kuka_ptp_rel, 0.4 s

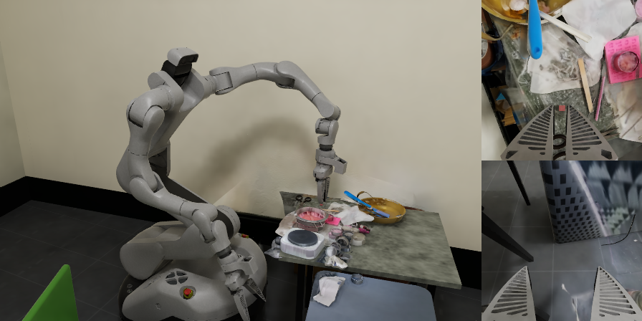R joints -68 1 -1 -102 -1 -53 0, 429 -217 -214, 51 1 -86, 1 -100 -1, 119. L joints -57 45 139 -78 -136 55 20, 498 320 28, 0 0 -100, -15 -99 0, 22. Base. Camera 979 -1370 842, -44 83 -34, 88 47 0

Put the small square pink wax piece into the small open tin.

L: PTP_REL {A1 1.35, A2 -0.63, A3 -0.03, A4 0.91, A5 -0.05, A6 -0.60, A7 -0.50}
L: GRIP(23.4)
